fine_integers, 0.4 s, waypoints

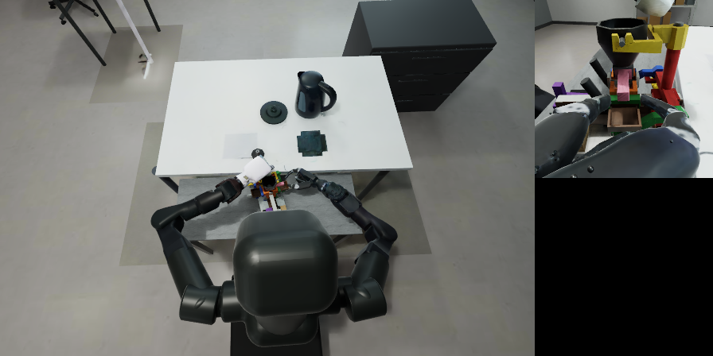R 466 -61 69, -21 94 -25, 98 22 -1, 30, tips -1 99 167, -3 151 182, -10 98 117, -31 99 119, -48 100 120. L 478 32 154, 44 -15 -88, 40 -85 35, 35, tips -7 108 159, -6 168 168, 8 110 110, 33 113 109, 41 114 111. Camera 40 24 1092, 40 1 -92, -2 -100 -2
46599,-6098,6902,-12134,-14988,-9250,3049,-61,9879,16674,-319,15116,18164,-964,9769,11696,-3061,9886,11889,-4783,10038,12040,47826,3226,15378,27224,7040,5846,3477,-691,10846,15855,-640,16813,16751,783,10954,10964,3266,11274,10934,4128,11426,11089

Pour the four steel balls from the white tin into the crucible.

46583,-6106,6906,-12129,-14992,-9230,3576,-62,9883,16672,-312,15044,18155,-964,9769,11695,-3061,9886,11889,-4783,10038,12039,47644,3226,15445,27240,6871,5847,0,-697,10835,15859,-641,16793,16750,783,10954,10963,3266,11274,10934,4128,11426,11089
